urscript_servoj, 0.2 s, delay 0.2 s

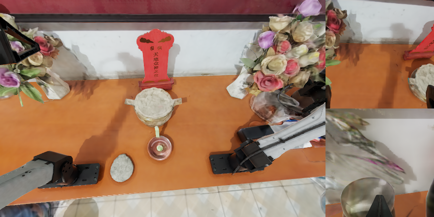R joints -69 112 46 70 -59 3, 291 -663 187, 98 -17 3, -17 -99 1, 0. L joints -17 52 97 -83 -7 -14, 177 276 405, 78 -12 -62, -5 -99 12, 98. Camera -80 -1 566, 54 -6 -84, -7 -100 3
servoj([-1.2002, 1.9568, 0.8025, 1.2201, -1.0291, 0.0483]) # right
rq_move(255) # right
servoj([-0.2952, 0.9115, 1.6932, -1.4497, -0.1153, -0.2485]) # left
rq_move(0) # left

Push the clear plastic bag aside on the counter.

servoj([-1.2313, 1.9119, 0.7560, 1.1306, -1.0054, 0.0550]) # right
rq_move(138) # right
